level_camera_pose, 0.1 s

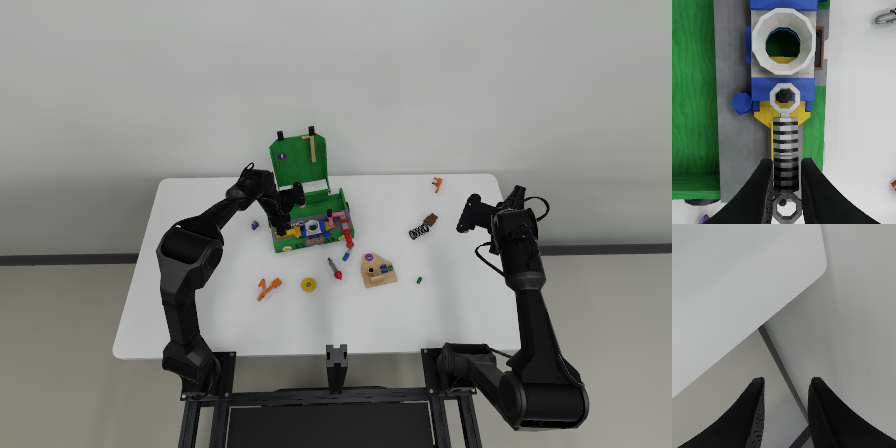R 377 670 402, 37 76 54, 29 -64 71, 23. L -139 880 509, 19 98 2, 24 -2 -97, 12. Camera 991, 1 87 50, 100 -1 0
R594667350537576554529436571023 L465720377519598502524498403012

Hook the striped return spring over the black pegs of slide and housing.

R594667350537576554529436571022 L466723377519598504522500402000
